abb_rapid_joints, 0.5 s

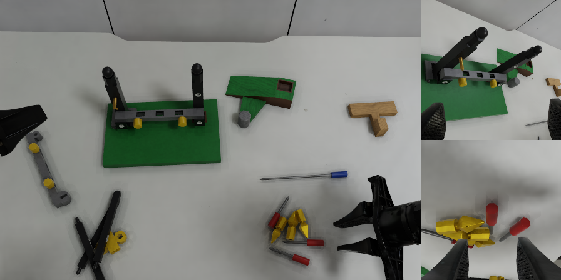R joints -21 93 -22 49 47 28, 171 -233 59, 3 59 -81, -100 3 -1, 32. L joints 29 63 -25 -80 58 66, 275 238 249, 71 -55 -44, -15 -73 67, 68. Camera 11 -14 700, 47 0 -89, 1 -100 0
T_ROB_R: MoveAbsJ [-20.5,93.4,-21.9,49.0,46.6,28.0], vmax, fine, tool0;
T_ROB_R: g_MoveTo 31.9;
T_ROB_L: MoveAbsJ [28.7,62.7,-25.1,-80.3,58.2,65.8], vmax, fine, tool0;
T_ROB_L: g_MoveTo 68.5;

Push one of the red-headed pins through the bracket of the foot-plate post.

T_ROB_R: MoveAbsJ [-17.3,97.6,-20.5,55.8,42.5,22.7], vmax, fine, tool0;
T_ROB_R: g_MoveTo 31.2;
T_ROB_L: MoveAbsJ [28.7,62.5,-25.1,-80.5,58.3,65.8], vmax, fine, tool0;
T_ROB_L: g_MoveTo 69.2;
